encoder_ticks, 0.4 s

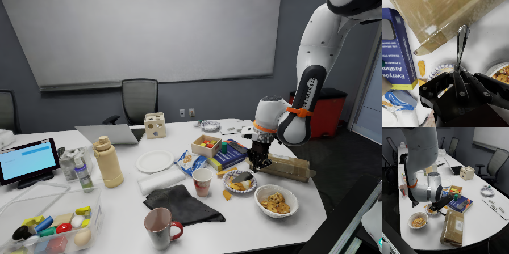R joints -24 29 12 -144 -45 177 -51, 445 -10 74, 9 3 -100, -99 13 -9, 7. Camera 18 590 630, 77 -48 -42, -56 -83 -7
1780,2376,2186,405,1532,4064,1473,7

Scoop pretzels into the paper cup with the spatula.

1723,2384,2232,399,1543,4069,1440,0
